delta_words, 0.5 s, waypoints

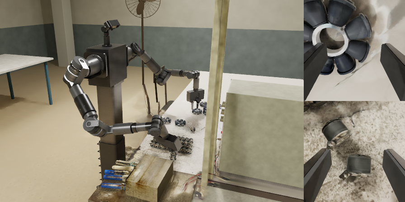R 127 833 1401, 33 86 38, 75 0 -66, 43. L 368 846 2147, 0 100 0, -88 0 -48, 46. Camera 874, 0 34 94, 100 0 0

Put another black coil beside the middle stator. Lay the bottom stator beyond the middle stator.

R down 17 near 6 tipaway 0 close 1 L left 2 down 11 near 3 ccw 1 close 1
